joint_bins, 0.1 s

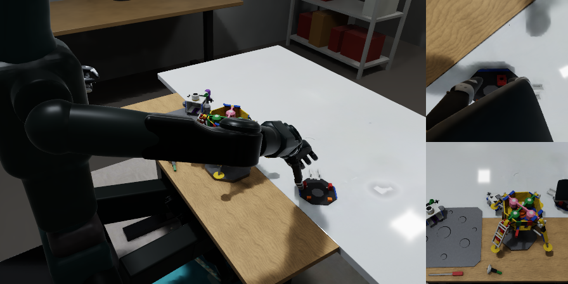R joints -74 -35 93 46 -53 -22 8, 602 -256 31, 19 -16 -97, 63 78 0, 39, tips -28 50 215, -21 104 208, -28 67 143, -46 80 131, -69 90 130. L joints 45 26 31 -37 -23 -18 -18, 183 287 259, 61 -79 12, 79 62 7, 16, tips 8 76 217, 2 113 213, 16 74 153, 34 84 140, 58 94 142. Camera -34 -789 747, 42 69 -58, 85 -52 -1

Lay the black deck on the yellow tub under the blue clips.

128 128 129 128 128 128 128 91 128 128 128 128 128 128 128 128 128 128 128 128 128 128 128 128 128 128 128 128 128 128 58 128 128 128 128 128 128 128 128 128 128 128 128 128 128 128
